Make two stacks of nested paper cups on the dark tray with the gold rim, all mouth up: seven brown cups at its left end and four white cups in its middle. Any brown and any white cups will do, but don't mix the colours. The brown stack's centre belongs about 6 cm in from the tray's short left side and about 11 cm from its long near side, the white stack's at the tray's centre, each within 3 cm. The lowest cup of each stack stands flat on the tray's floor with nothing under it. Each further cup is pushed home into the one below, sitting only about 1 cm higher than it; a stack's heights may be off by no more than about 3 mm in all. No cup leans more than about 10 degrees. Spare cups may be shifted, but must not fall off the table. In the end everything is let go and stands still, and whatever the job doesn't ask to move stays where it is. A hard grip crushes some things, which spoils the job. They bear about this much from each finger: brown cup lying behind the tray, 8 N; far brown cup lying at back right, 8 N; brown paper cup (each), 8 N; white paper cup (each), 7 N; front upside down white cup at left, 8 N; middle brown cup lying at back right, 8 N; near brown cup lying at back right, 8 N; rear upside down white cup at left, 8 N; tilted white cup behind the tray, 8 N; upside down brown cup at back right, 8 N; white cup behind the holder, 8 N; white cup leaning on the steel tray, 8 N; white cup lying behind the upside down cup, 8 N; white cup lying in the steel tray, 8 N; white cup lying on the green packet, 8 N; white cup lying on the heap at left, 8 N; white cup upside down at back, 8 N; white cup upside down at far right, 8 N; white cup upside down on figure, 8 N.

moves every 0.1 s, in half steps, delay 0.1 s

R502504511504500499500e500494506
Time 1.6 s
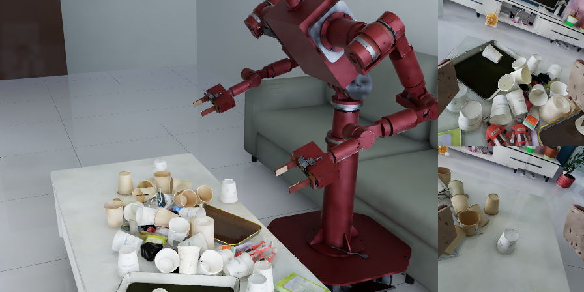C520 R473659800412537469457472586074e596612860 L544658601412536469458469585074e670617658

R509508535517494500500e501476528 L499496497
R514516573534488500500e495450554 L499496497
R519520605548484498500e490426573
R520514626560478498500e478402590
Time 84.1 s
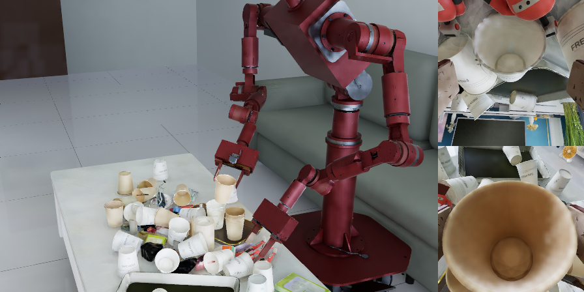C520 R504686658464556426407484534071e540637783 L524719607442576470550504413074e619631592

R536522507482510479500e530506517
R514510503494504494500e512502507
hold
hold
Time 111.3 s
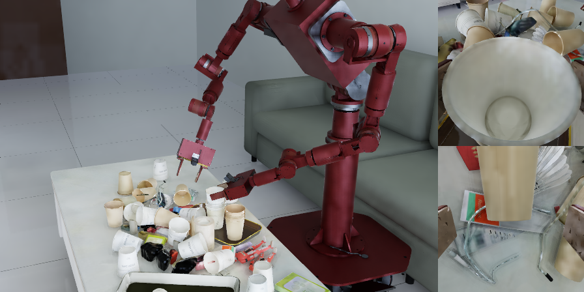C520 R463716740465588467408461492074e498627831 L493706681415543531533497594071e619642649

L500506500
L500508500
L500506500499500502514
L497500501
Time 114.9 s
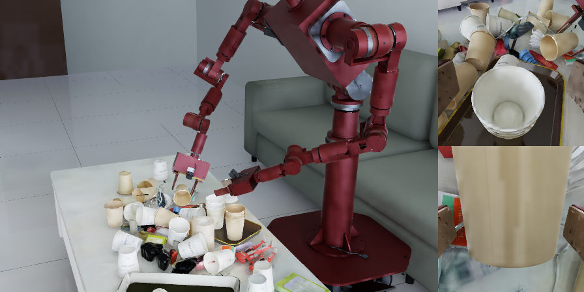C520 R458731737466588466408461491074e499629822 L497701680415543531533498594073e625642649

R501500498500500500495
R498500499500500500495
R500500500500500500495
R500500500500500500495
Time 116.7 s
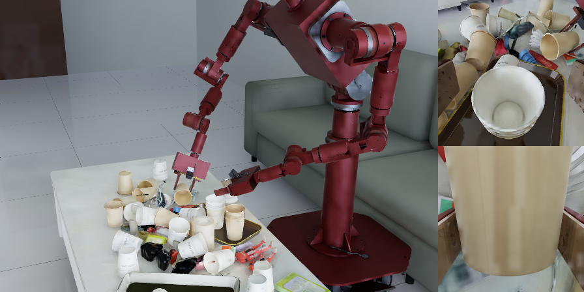C520 R458730737466588466408461491055e499629822 L497701680415543531533498594073e625642649

R501478504
R501476504
R501476503
R501474503
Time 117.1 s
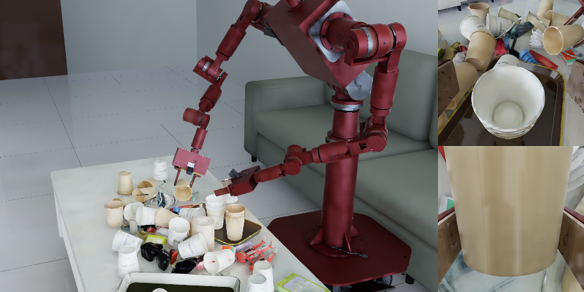C520 R458725737466588466408461491055e498628825 L497701680415543531533498594073e625642649

R499474502
R499474502
R499476502
R499476502
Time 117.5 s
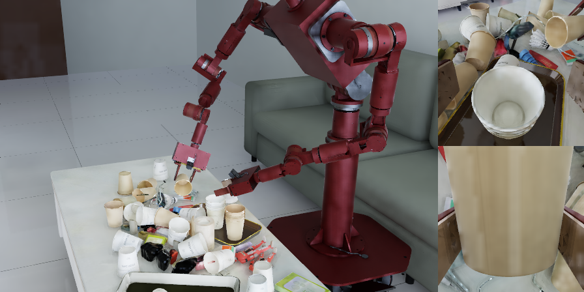C520 R458719737466588466408461491055e496626827 L497701680415543531533498594073e625642649

R500474500
R500474500
R497486501
hold
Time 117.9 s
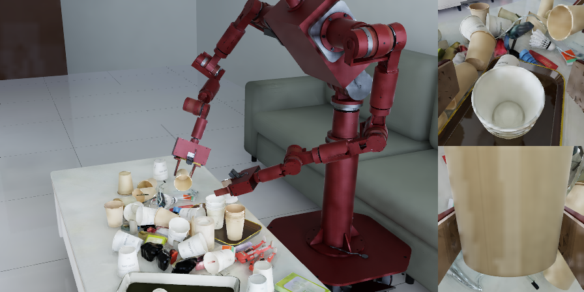C520 R459714737466588466408461491055e495625829 L497701680415543531533498594073e625642649

hold
hold
L509490499509498499500e511498493
L528460499528492499500e540496478
L556426505551486499500e571488464
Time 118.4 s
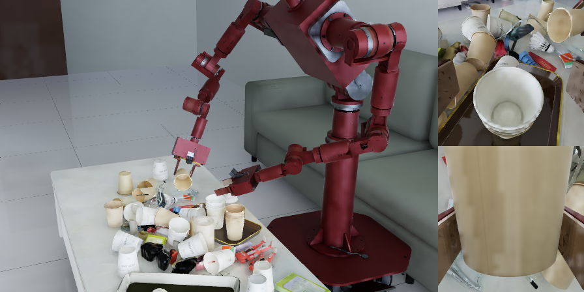C520 R458714737466588466408461491055e495625829 L498698680414541532531492595073e628641647

L576404515565486496500e587480453
L587396525571490492500e589472449
L580406527562496493500e577472453
L555438518540498495500e548480468
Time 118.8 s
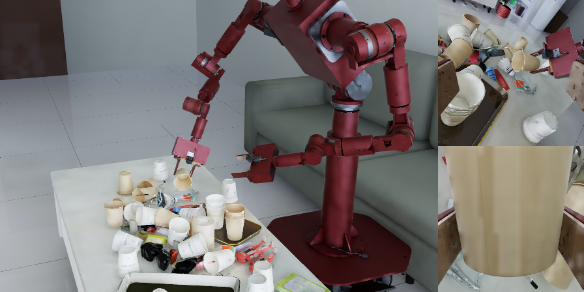C520 R458714737466588466408461491055e495625829 L513677684412526540521447582073e643637639

L523480506514500497500e519492490
L504498501
hold
hold
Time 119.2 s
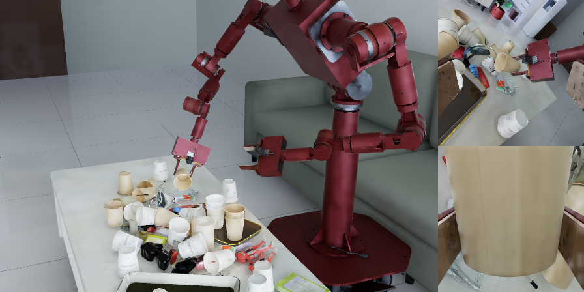C520 R458714737466588466408461491055e495625829 L518672685413523543520437575074e648635635

hold
R518496485494500500500e511508504
R558486451475498497500e539524516
R597466420455496494500e568538531
R617440413443498492500e589542543
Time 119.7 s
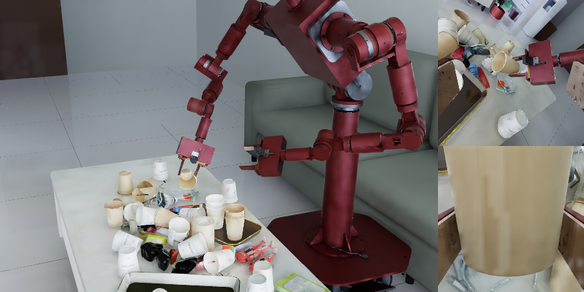C520 R466711730468583454408461495055e500628831 L518672685413523543520437575074e648635635

R612420426441500493500e594536545
R589420447451502495500e584526539
R554444473469502497500e555514524
R520478492487500500500e524504511
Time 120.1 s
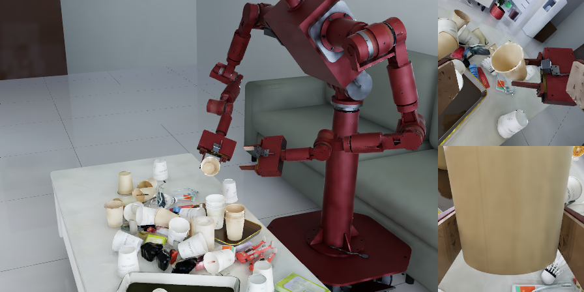C520 R487695715471561426407465509055e517635839 L518672685413523543520437575074e648635635

R504498501
hold
hold
hold
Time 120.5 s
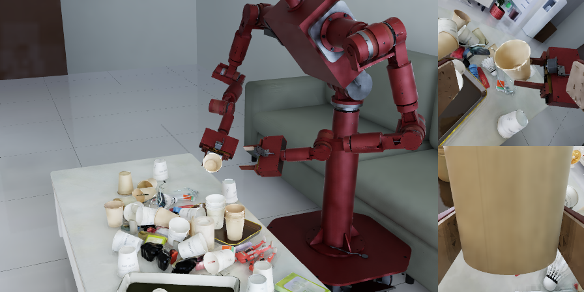C520 R488694715470558424407466510055e520636840 L518672685413523543520437575074e648635635

R508498490496500499500e506504494
R526494469484502496500e524512485
R550486446472504494500e546520478
R568478435466502494500e561524471
R574472437464502493500e564522470
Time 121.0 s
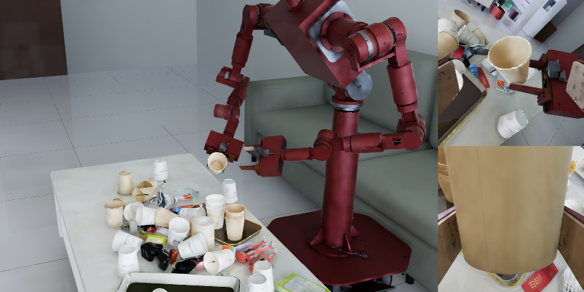C520 R495691707471547417406470516055e526638837 L518672685413523543520437575074e648635635

R565472449469502493500e556516474
R543478471480500497500e533508484
R514492490491502497500e513502494
hold
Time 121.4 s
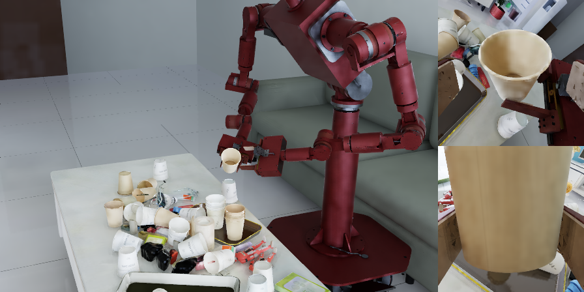C520 R506687698471532410405477522055e535641833 L518672685413523543520437575074e648635635

hold
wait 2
L475504510499498502500e479510516
L431512532496498505500e439524544
L422508540496498505500e430526547
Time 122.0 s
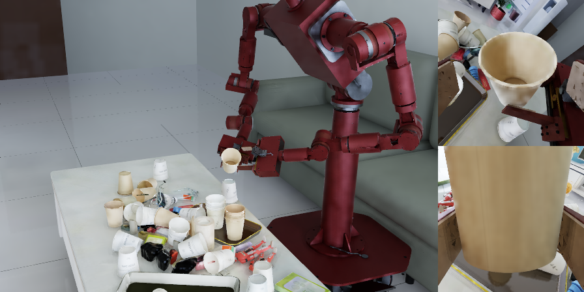C520 R507687698471531409405477522055e536641832 L514673687412523542520437575074e646636637

L462502518e465512521
L490498503
hold
hold
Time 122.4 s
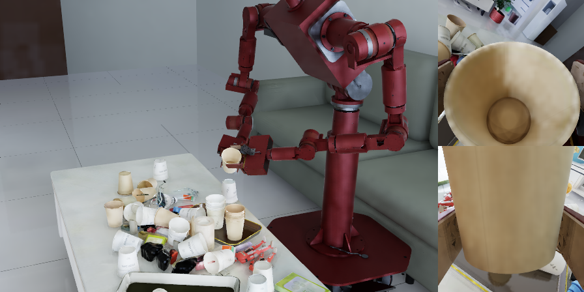C520 R507687698471531409405477522055e536641832 L506673691411521541521439576074e638639643

hold
L500500500500500500495
L500500500499500502495
L500500500499500502495
L500500500500500500495
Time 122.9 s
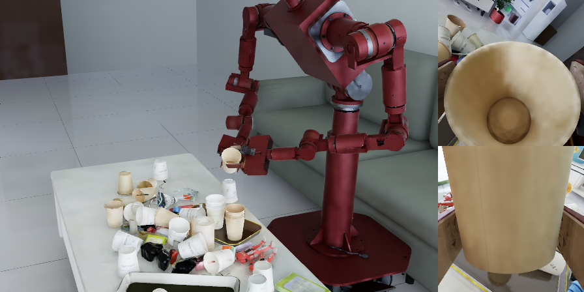C520 R507687698471531409405477522055e536641832 L506673691411521541521438576072e638639643

L500500500500500500495
L500500500500502500509
hold
hold
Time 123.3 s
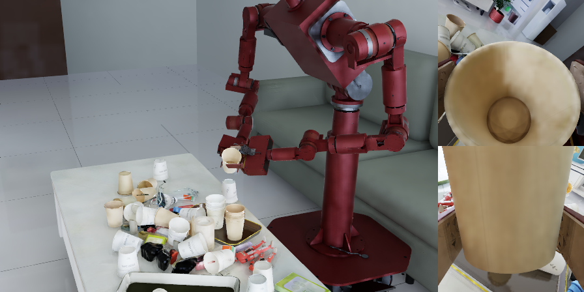C520 R507687698471531409405477522055e536641832 L506673691412521542521438576072e638639642

hold
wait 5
R500498500500500500519
R500500500500500500519
hold
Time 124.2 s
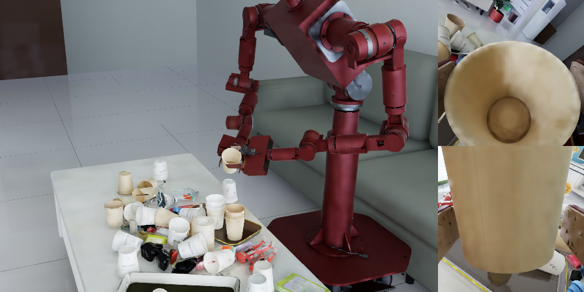C520 R507687698471531409405477522072e536641832 L506673691412521542521439576072e638639642

hold
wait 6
R476530513513502500500e490500498
R426592541536504500500e469498493
R396624564549504499500e453496489
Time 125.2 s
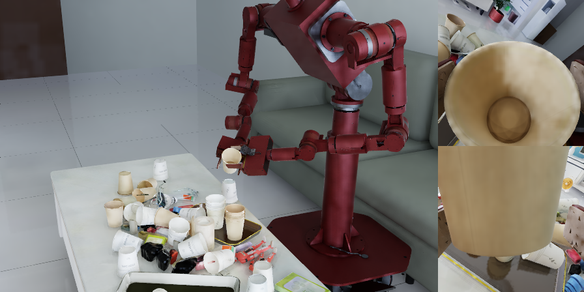C520 R503693701470538413405475521074e534641832 L506673691412521542521439576072e638639642

R420594556536502494500e463496491
R466536524514502497500e482498496
R494506504
hold
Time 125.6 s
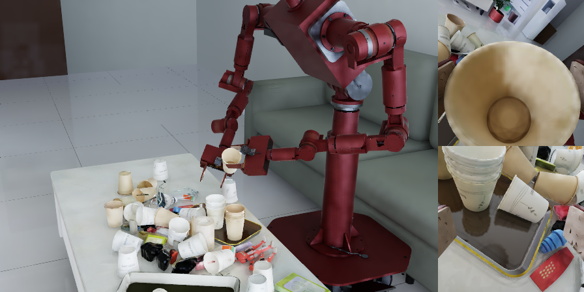C520 R489708709469556423405473518074e528640831 L506673691412521542521439576072e638639642

hold
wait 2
R483506511504500499500e489496502
R440522542516502497500e464490510
R385536582527508497500e438478518
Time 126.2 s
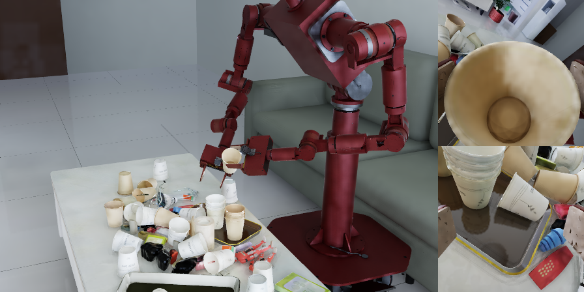C520 R486709712470559425405473517074e525639831 L506673691412521542521439576072e638639642

R339532616534512495500e416466525
R319512636537514492500e406454530
R313482647535516491500e403444533
R332458639527516491500e414440533
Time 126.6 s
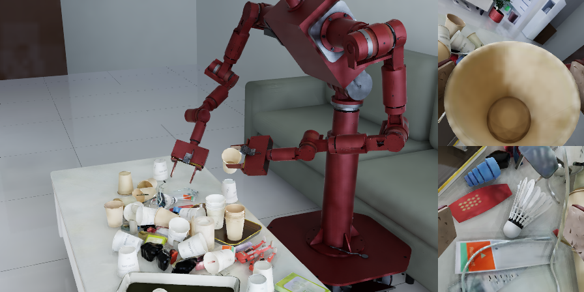C520 R453714737468577445405473518074e509632837 L506673691412521542521439576072e638639642

R363444620521514489500e427442531
R399442591514512490500e445450523
R438458554506508494500e469468516
R477482517e490488505
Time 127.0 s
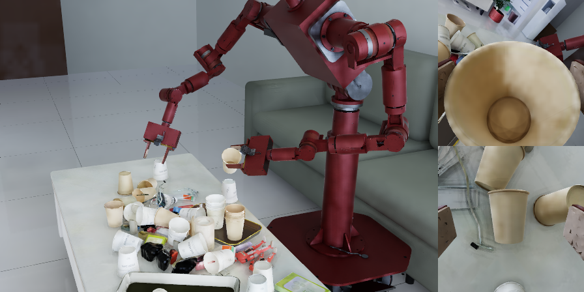C520 R426703760469586459406477524074e494621842 L506673691412521542521439576072e638639642

R497496503
hold
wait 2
R498512499e502504494
R494540498e508516479
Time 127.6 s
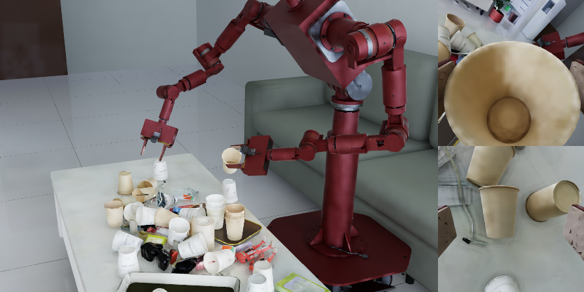C520 R424702761469586460406478525074e493620842 L506673691412521542521439576072e638639642

R495570496497498501500e514526462
R501586496e516530455
R506582502501502498500e514526454
R509556499e510518467
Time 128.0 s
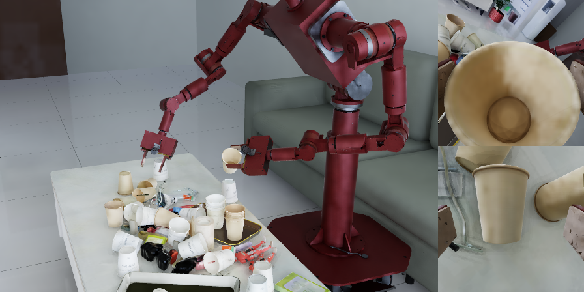C520 R424717762469586459406477523074e495625835 L506673691412521542521439576072e638639642

R505520498e505506487
hold
hold
hold
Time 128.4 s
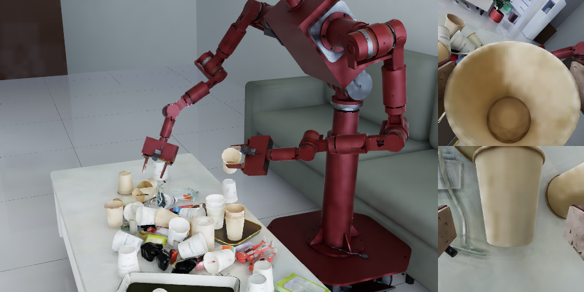C520 R425722762470586460405478524074e497626832 L506673691412521542521439576072e638639641

hold
L504520472477504500500e504500484
L513562398425516502500e508500443
L518582332389522500500e509498410
L514560343410516497500e508496426
L504522425460506498500e503498467
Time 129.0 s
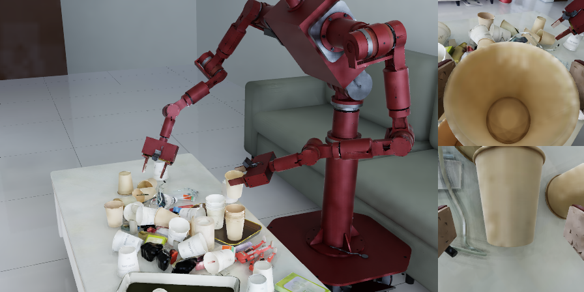C520 R425722762470586460405478524074e497626832 L509686667416543533531488594072e639639631

L500502487
hold
hold
hold
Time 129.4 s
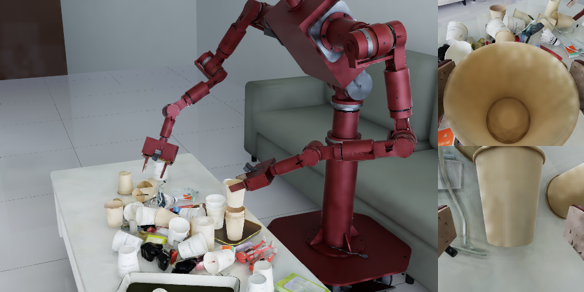C520 R425722762470586460405478524074e497626832 L509688661417547530533497594072e640639627

hold
L500506500
L501512503501500503500
L501514503
L499512502503500503500
L499514502
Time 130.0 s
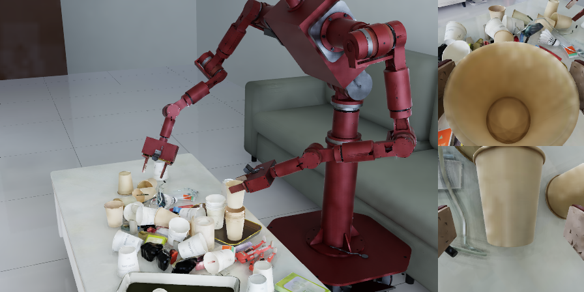C520 R425722762470586460405478524074e497626832 L509689662416545531533497594072e639639628

L500516500
L500518500
L500520500
L500520500
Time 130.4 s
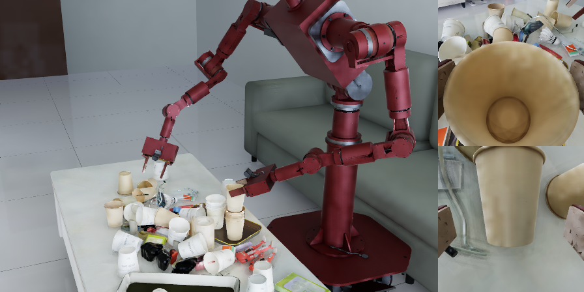C520 R425722762470586460405478524074e497626832 L509693662416544531533496594072e639639628

L500522500
L500522500
L500522500
L500522500
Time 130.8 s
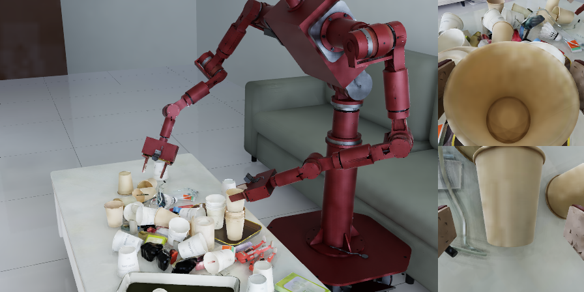C520 R425722762470586460405478524074e497626832 L510698662416544531533496594072e637640628

L500522500
L498522499
L498522499
L500512500
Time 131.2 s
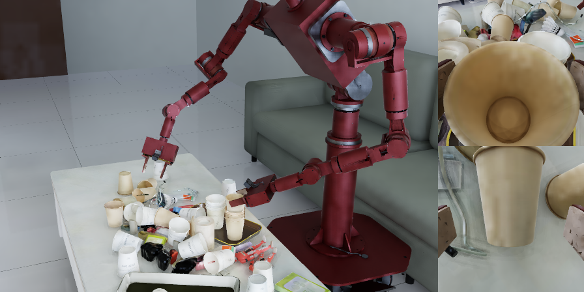C520 R425722762470586460405478524074e497626832 L510703662416544531533496594072e636640629

L499506502
L500508500
L500506500500500500514
hold
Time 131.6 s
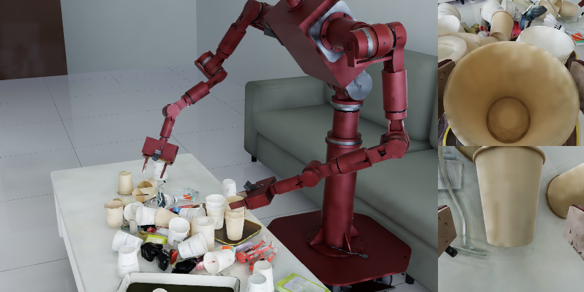C520 R425722762470586460405478524074e497626832 L510705662416544531533496594072e635640629

hold
hold
hold
L503498499
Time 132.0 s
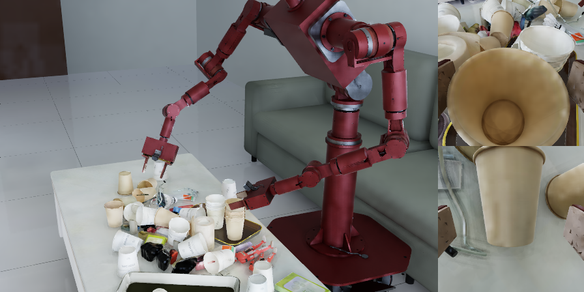C520 R425722762470586460405478524074e497626832 L510705662416544531533496594073e635640629

L505496498
L508490496
L510484497
L510480495
L510480495
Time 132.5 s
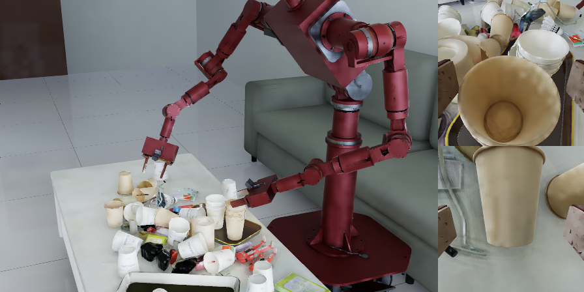C520 R425722762470586460405478524074e497626832 L511702662416544531533496594073e637640629

L512480496
L512478496
L508488496
hold
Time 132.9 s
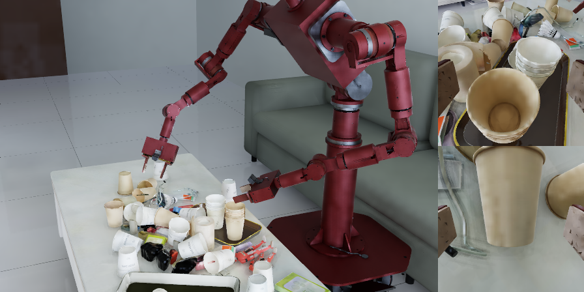C520 R425722762470586460405478524074e497627832 L513697661416544531533496594073e640638628

hold
hold
R498510495
R493520491
R491522488
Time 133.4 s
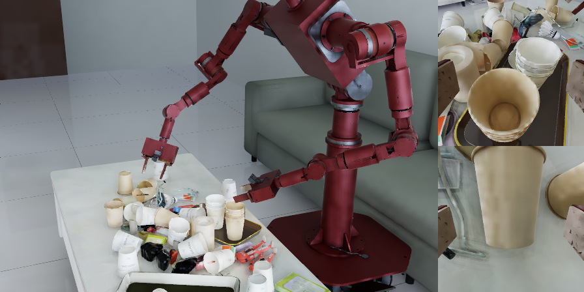C520 R425724761470586460405478524074e497627830 L513697661416544531533496594073e641638627

R492520487
R493522485
R492522487
R492520487
